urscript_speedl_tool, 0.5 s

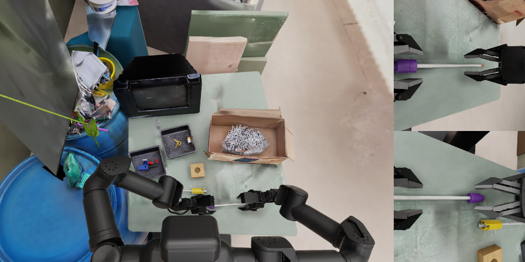R 240 1275 152, -54 84 -4, -8 0 100, 37. L 99 1272 138, 71 71 4, 6 0 -100, 41. Camera 1314, 2 92 38, 100 -2 0

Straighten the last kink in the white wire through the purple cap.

speedl(in_tool([-0.012, 0.000, 0.018, 0.00, -0.01, 0.00]), a=5) # right
rq_move(163) # right
speedl(in_tool([-0.017, 0.000, 0.018, 0.00, 0.00, 0.00]), a=5) # left
rq_move(154) # left
